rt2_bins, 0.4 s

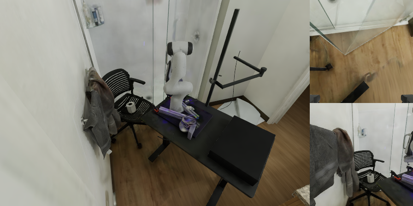R -170 -384 84, -11 -10 -99, -97 21 8, 78. Camera 559 937 1148, -26 -70 -67, -94 35 0

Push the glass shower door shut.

0 103 113 114 109 129 152 0
